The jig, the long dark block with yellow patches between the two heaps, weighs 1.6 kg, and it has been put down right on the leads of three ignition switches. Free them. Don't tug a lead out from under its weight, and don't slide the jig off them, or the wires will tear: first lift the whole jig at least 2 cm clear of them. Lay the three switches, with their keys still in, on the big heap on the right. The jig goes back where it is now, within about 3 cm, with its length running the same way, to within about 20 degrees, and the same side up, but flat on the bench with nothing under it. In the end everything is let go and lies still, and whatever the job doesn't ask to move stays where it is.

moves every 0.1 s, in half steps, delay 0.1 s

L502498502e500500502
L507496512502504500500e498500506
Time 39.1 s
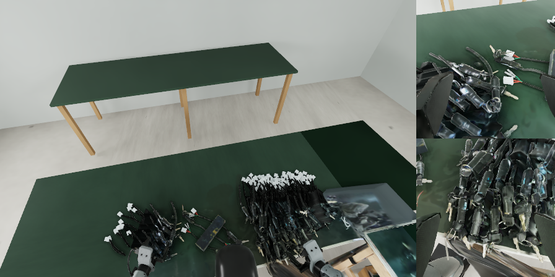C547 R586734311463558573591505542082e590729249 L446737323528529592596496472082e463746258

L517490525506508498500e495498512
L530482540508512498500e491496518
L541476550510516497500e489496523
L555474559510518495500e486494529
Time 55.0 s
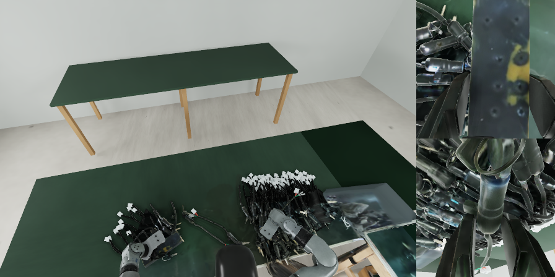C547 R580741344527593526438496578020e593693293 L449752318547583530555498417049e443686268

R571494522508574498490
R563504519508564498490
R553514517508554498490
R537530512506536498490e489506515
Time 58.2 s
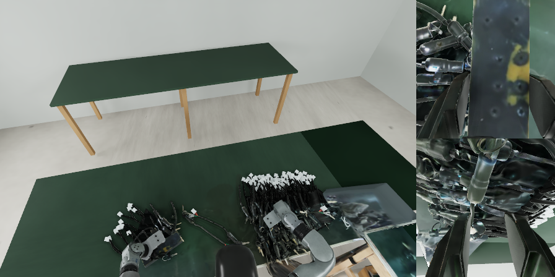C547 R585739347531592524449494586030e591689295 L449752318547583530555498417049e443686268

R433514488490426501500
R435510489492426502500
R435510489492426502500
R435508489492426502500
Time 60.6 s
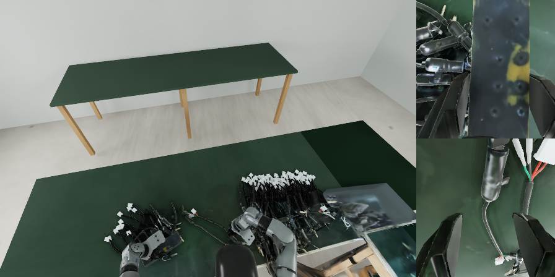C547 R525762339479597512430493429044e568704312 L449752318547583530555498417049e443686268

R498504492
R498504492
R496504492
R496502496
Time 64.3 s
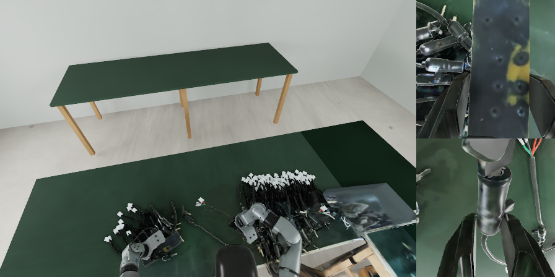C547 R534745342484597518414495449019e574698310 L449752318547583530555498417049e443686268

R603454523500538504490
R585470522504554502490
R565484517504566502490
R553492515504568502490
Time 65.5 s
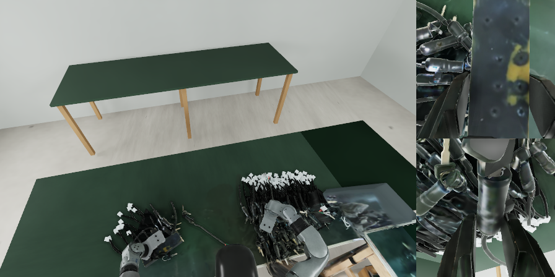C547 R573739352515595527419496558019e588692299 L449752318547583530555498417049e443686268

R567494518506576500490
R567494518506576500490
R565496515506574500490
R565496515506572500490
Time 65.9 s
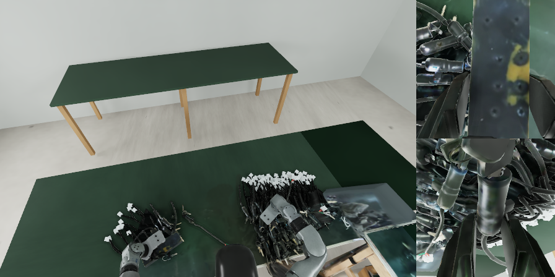C547 R584738354527594521451495587019e587693300 L449752318547583530555498417049e443686268

R557506513506562500490
R552516511506554498490
R536532506504534498490
R524546503504520498490
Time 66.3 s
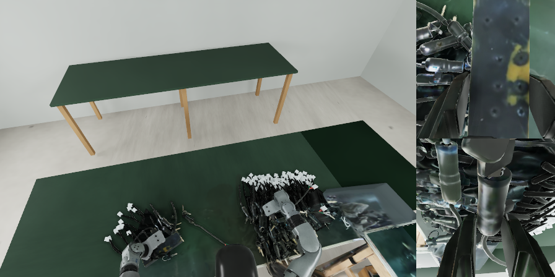C547 R591742355532594513480494598019e585695303 L449752318547583530555498417049e443686268

R514538503504508498490
R510524505e496498504
R508506504e496490502
R504502502
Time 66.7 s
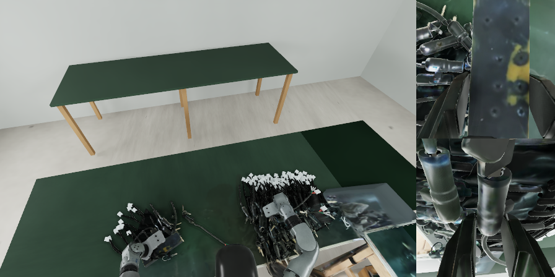C547 R592748355533594513482493598019e584698304 L449752318547583530555498417049e443686268

R506498500
R506494502
R506494502
R506494502
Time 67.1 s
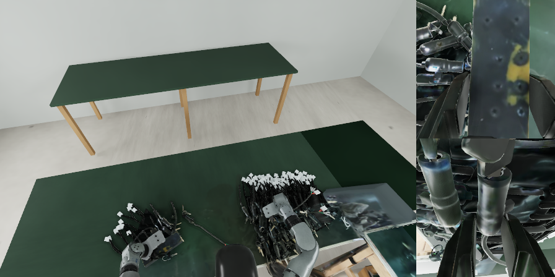C547 R592748355533594512482493598019e584697304 L449752318547583530555498417049e443686268

R504494502
R504496502
R502496502
hold
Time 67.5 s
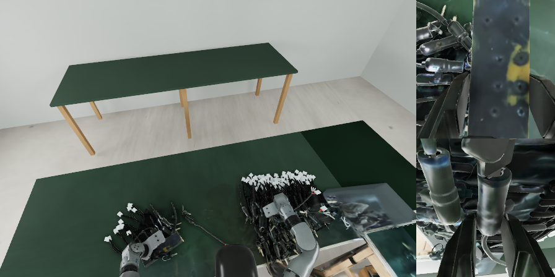C547 R592748355533593513483493598019e584697304 L449752318547583530555498417049e443686268

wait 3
R500500500500500500514
R500500500500500500510
R500498500500500500507
hold
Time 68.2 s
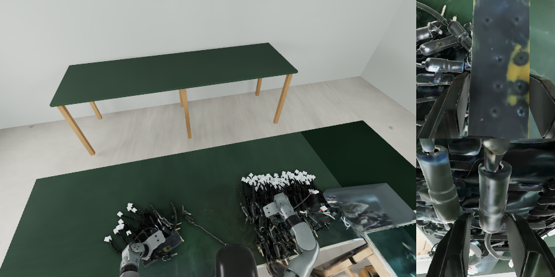C547 R592748356533593513483492598028e584696304 L449752318547583530555498417049e443686268

R500480500
R500460500
R472444497499504514500
R442442493501510526500
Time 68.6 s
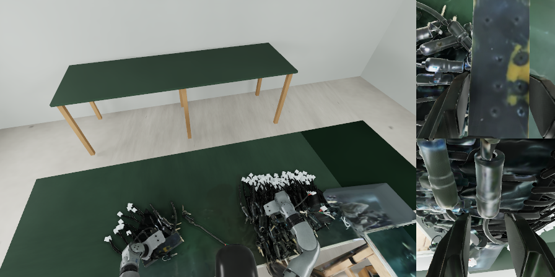C547 R592741356532594514484491598028e584694304 L449752318547583530555498417049e443686268

R394472488502518546500
R362500487503524560500e490488505
R345518486502528568500e490498507
R341522484502528570500
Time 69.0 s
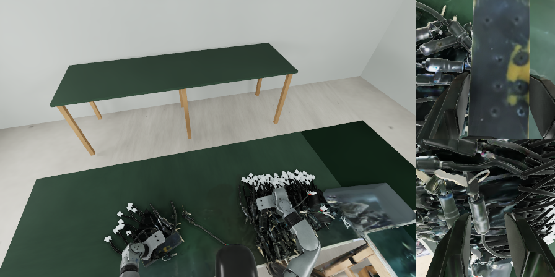C547 R572738355503599515502485599028e583692304 L449752318547583530555498417049e443686268

R341524482500528570500
R341518484502528570500
R339514486504528570504
R341512486504528572500
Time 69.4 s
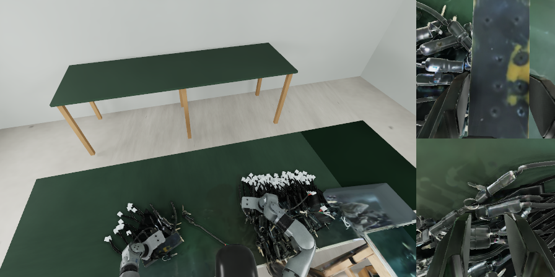C547 R545743353467592520525489596029e580699306 L449752318547583530555498417049e443686268

R341512486504526568500
R340512490507524562500
R346522492507520548500e430606504
R354534492506516538500e414600498
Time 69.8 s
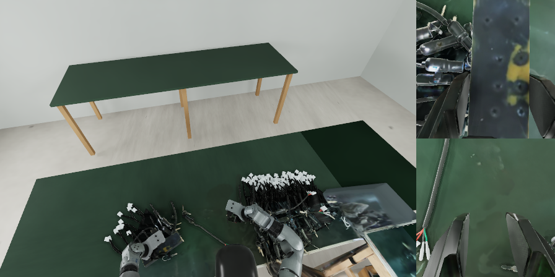C547 R515750349439574527541501591031e572713308 L449752318547583530555498417049e443686268

R370548499507512522500
R385560508506510508500
R402560503506504502500
R416558498
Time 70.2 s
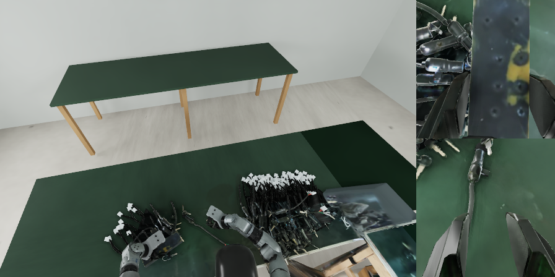C547 R492760348434568531545504589031e557724307 L449752318547583530555498417049e443686268

R444536501
R462520500
R478506497
R484498495
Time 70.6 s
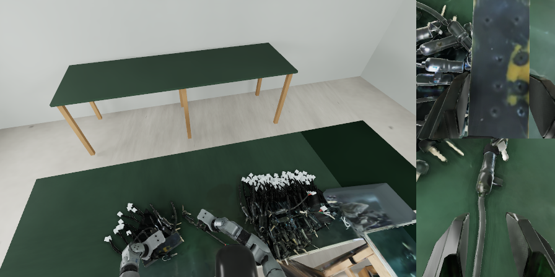C547 R486766349435568533547502588031e549725306 L449752318547583530555498417049e443686268

R484494493
R484492491502496502500
R484492491
R485492489502494502500
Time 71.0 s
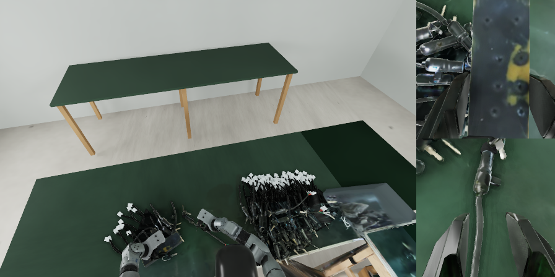C547 R487766349435568534548501588031e548725306 L449752318547583530555498417049e443686268

R488494491502494504500
R490494493
R492496496
hold
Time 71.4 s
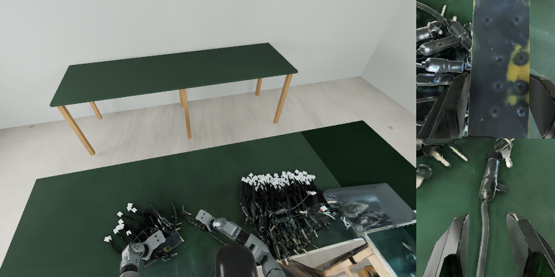C547 R485765348433567533546501589031e548725306 L449752318547583530555498417049e443686268

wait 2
R500506500
R500508500
R500510502
R500512502
R500512502
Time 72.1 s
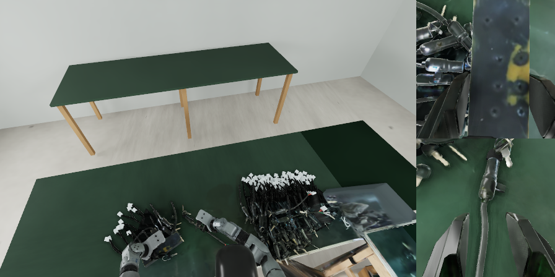C547 R484765349433567533545501589031e548725306 L449752318547583530555498417049e443686268

R500512502
R500512502500498502500
R500512502
R500512502
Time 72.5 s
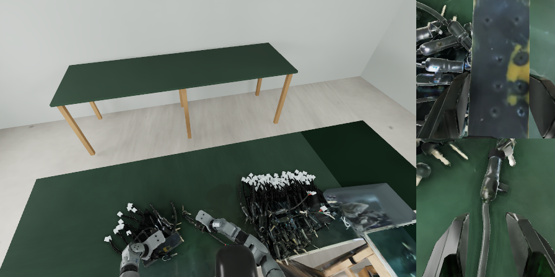C547 R484767349432566532544502590031e547726306 L449752318547583530555498417049e443686268

R502512502
R500512502
R500512502
R502514502500500500500
